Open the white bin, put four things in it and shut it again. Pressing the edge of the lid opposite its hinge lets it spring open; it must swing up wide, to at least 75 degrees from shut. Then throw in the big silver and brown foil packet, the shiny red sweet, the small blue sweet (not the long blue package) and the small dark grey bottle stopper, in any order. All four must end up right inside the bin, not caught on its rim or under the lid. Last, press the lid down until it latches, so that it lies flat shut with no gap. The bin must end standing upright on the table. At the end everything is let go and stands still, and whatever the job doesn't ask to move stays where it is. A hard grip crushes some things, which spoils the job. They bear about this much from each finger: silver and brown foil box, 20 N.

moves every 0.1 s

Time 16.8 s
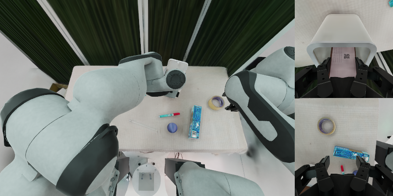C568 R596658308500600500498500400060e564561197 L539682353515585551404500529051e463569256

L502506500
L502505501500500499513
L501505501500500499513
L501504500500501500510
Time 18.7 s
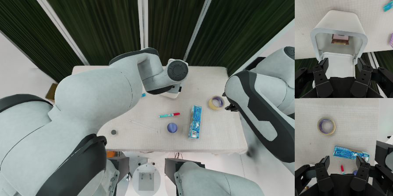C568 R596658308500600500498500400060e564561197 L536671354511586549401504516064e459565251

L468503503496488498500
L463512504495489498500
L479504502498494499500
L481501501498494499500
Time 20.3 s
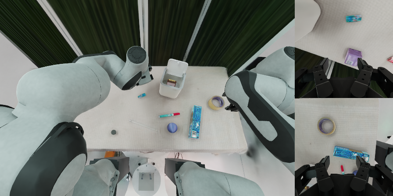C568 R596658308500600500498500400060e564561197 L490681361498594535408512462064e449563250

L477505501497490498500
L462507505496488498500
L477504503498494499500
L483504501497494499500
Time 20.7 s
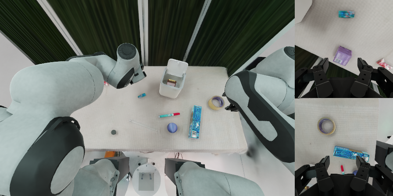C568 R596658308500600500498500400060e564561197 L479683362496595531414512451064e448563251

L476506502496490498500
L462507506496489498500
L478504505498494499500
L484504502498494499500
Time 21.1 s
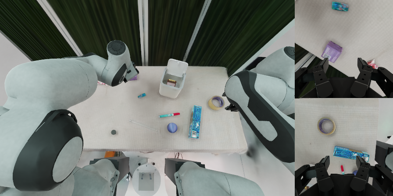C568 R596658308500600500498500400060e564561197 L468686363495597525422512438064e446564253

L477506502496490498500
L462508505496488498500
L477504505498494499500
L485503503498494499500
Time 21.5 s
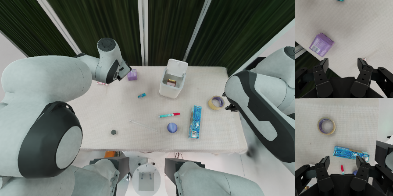C568 R596658308500600500498500400060e564561197 L457688365494598520431511428064e444565256

L478505503496490498500
L462508505495489498500
L477505504498494499500
L484504503498494499500
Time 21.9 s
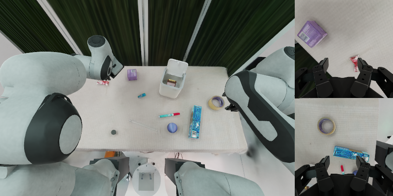C568 R596658308500600500498500400060e564561197 L446691366495599515442509419064e443566259

L478505503497490498500
L462507506495488498500
L476504504497494499500
L484503503498494499500
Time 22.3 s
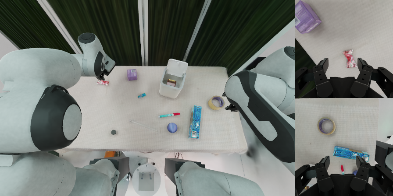C568 R596658308500600500498500400060e564561197 L435693368495599510452506413064e441568262

L478505503497490498500
L462507505495489498500
L477504505497494499500
L490512503497492498500
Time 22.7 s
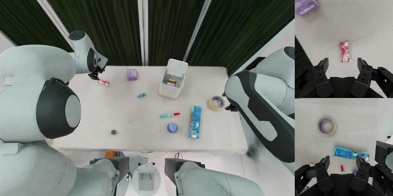C568 R596658308500600500498500400060e564561197 L424695369497600505466504406064e438571267

L490523501496487497500
L484522502497491498500
L492520503498496500494
L505518500499497500494
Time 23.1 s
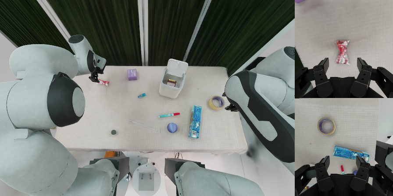C568 R596658308500600500498500400060e564561197 L421705369499600500477500403060e438575273

L504523500
L498521501500498500500
L499510501
L500506501
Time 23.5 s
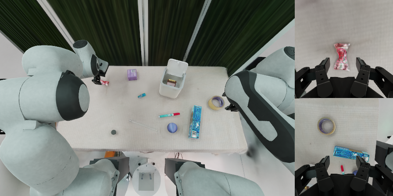C568 R596658308500600500498500400060e564561197 L421712369499600500479500402058e438578277

L501508501
L500510500
L500508500
L500505501
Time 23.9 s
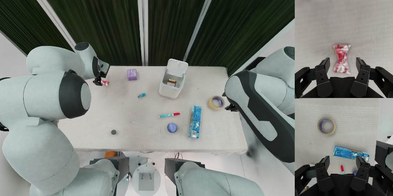C568 R596658308500600500498500400060e564561197 L421716369499600500479500402058e438580279

L500506501
L500507501
L500504500
hold
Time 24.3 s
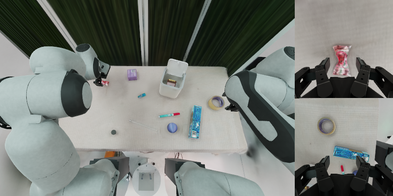C568 R596658308500600500498500400060e564561197 L421718370499600500479500402058e438581281

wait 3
L499504501
L499509502
L499512503
L499512503
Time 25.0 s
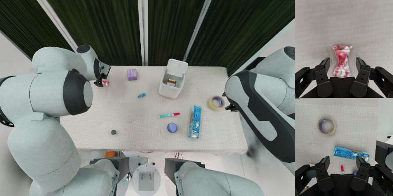C568 R596658308500600500498500400060e564561197 L420720370499600500479500402058e438583282

L500507502500500500460
L500503502500500500460
L500501502500500500460
L500501501500500500460
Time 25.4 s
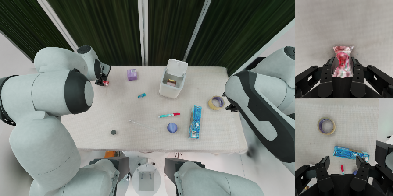C568 R596658308500600500498500400060e564561197 L421722370499600500479500402030e438584283

L500501500500500500465
L500501500500500500475
L500501500500500500475
L500501500500500500475
L500490500
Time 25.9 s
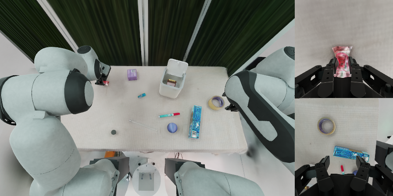C568 R596658308500600500498500400060e564561197 L421722370499600500479500402025e438583282

L500479500
L500464499
L499457498
L499465497
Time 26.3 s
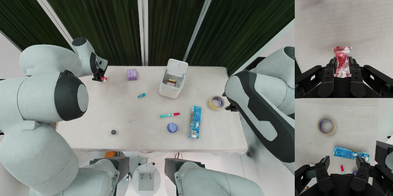C568 R596658308500600500498500400060e564561197 L421708371500600500479500402025e438578277

L499475497
L499491497
L499497498
hold
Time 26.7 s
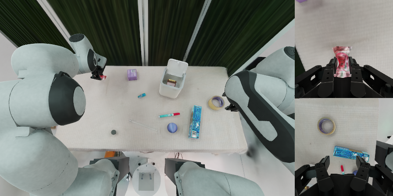C568 R596658308500600500498500400060e564561197 L421704371500600500479500402025e438575274

hold
hold
L512494498
L525490496
L535487493
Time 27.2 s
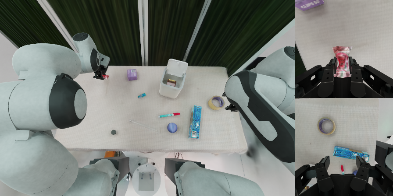C568 R596658308500600500498500400060e564561197 L428701370500600500479500402025e440574272

L533487492
L530488492500501500490
L519492495
L520492495
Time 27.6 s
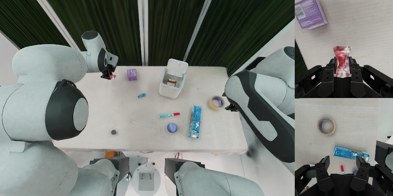C568 R596658308500600500498500400060e564561197 L439697368500600500478500403025e443571267

L524491495
L535486493
L524490494
L519492494500501500490
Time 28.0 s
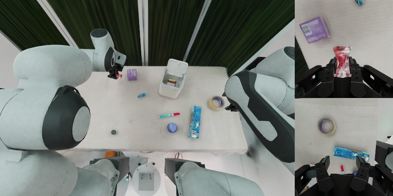C568 R596658308500600500498500400060e564561197 L450693366500600500477500403025e445569264

L523491494
L535487493
L524490495
L518492496
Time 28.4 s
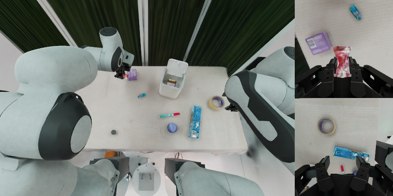C568 R596658308500600500498500400060e564561197 L461689364500600500476500403025e447568261

L523490496499501500490
L535486493
L524490495
L518492496
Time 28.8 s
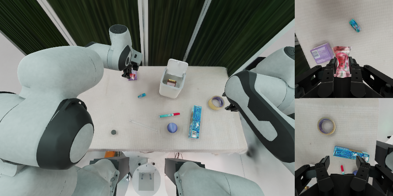C568 R596658308500600500498500400060e564561197 L473685362500600500475500403025e449567259

L523491496
L535487494500501501490
L524490495
L518492496
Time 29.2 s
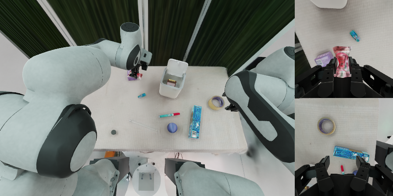C568 R596658308500600500498500400060e564561197 L484681361499600500475500403025e451566258

L522490496
L535486493
L524490495500501500490
L519492497
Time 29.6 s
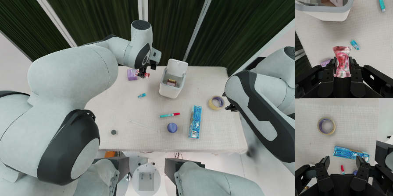C568 R596658308500600500498500400060e564561197 L495677359500600500474500403025e453566257

L522491496
L535487494
L524491496
L519493498499501501490
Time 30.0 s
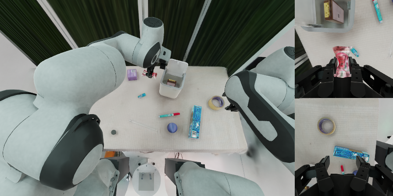C568 R596658308500600500498500400060e564561197 L506673357500600500474500404025e456567257

L524491497
L536487494
L524491496
L518493498
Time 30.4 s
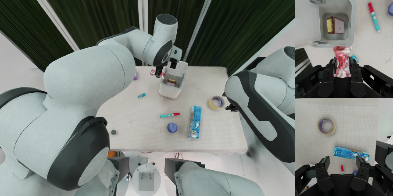C568 R596658308500600500498500400060e564561197 L518669355499600500473500404025e459568258

L523491498500501500490
L535487494
L524492495
L520495498
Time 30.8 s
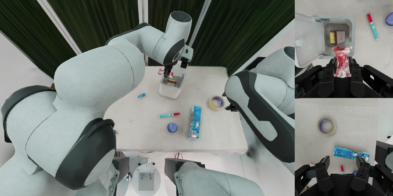C568 R596658308500600500498500400060e564561197 L529665353500600500472500404025e462569259

L525494498
L537491494500501500490
L523494496
L505513501
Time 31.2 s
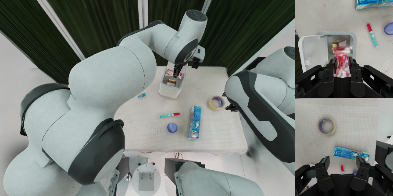C568 R596658308500600500498500400060e564561197 L539663351500600500471500404025e466572261

L496526503
L502530501
L504521499
L501508500
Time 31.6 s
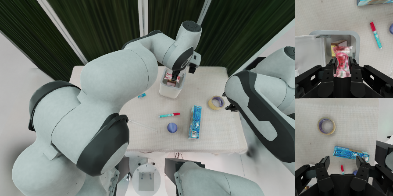C568 R596658308500600500498500400060e564561197 L540673352500600500471500404025e467574263

L499507500
L499509501
L500511500
L500509501
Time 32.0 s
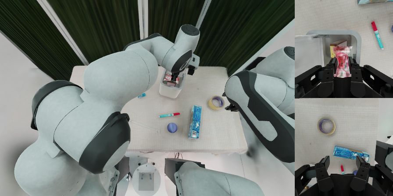C568 R596658308500600500498500400060e564561197 L540677352500600500471500404025e468575264

L500507501
L500507500
L500506500
L500504500500501500514
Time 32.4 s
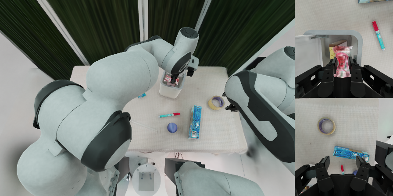C568 R596658308500600500498500400060e564561197 L540680352500600500471500404025e468575265

L500503501500501500513
L500503501500500500513
L500501501500500500506
hold
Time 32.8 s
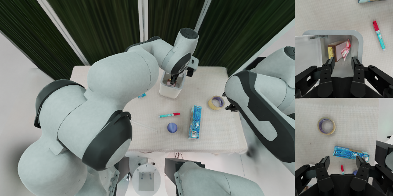C568 R596658308500600500498500400060e564561197 L540680352500600500470500404038e468576265

hold
hold
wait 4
L500487499500498500500
L500473500500496500500
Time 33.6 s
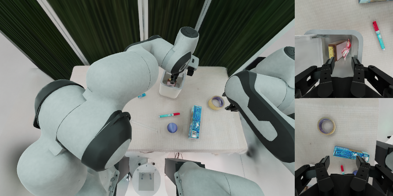C568 R596658308500600500498500400060e564561197 L540677352500600500472500404038e467575264

L485476497500492500500
L470491494500489500500
L469504494500490500500
L473505495500491499500
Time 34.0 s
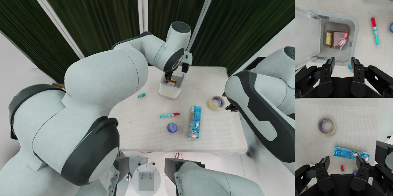C568 R596658308500600500498500400060e564561197 L529673351499600500486499401038e462570259

L473505493500491499500
L465508494500491499500
L475506496501494499500
L479504495501494500500
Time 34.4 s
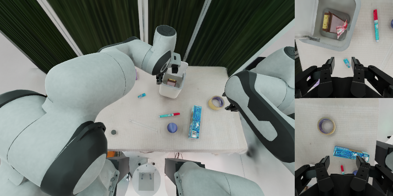C568 R596658308500600500498500400060e564561197 L517675349499600500498500400038e457566255

L475506493500492500500
L464508494500491500500
L475505497501494499500
L480506495501493499500
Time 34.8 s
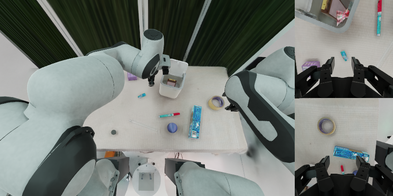C568 R596658308500600500498500400060e564561197 L505678346499600500509500400038e453564251

L477510494500490499500
L465512495500489500500
L472520496500489499500
L484527496501489499500
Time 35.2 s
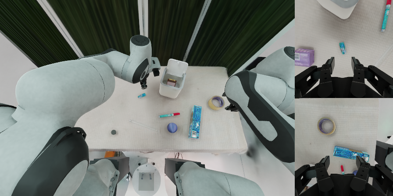C568 R596658308500600500498500400060e564561197 L494684344500600499525499403038e451563250

L489534497501490500500
L493535500500490500500
L497534502500490500500
L501535502501490499500
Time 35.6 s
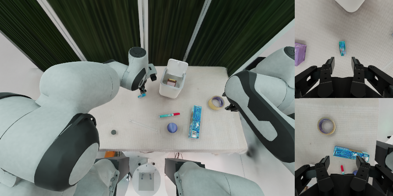C568 R596658308500600500498500400060e564561197 L491697344499600499538499407038e453566256

L501523500501493500500
L501520500500497500510
L501518501500499500510
L500524502500499500508
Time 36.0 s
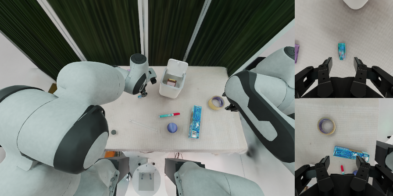C568 R596658308500600500498500400060e564561197 L491708343499600499543499410048e456569261

L500522502
L500511502
L500507501
L500508501
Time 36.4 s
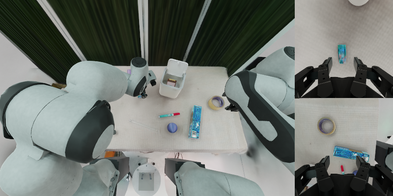C568 R596658308500600500498500400060e564561197 L491713344499600499544499410048e458572265

L500510501
L501509501
L501508501
L501508501
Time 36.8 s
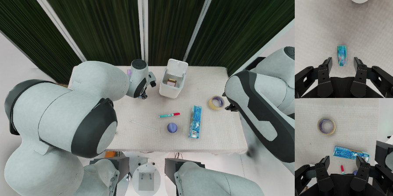C568 R596658308500600500498500400060e564561197 L491716344499600499544500410048e459573267

L500508501
L500505501
hold
hold
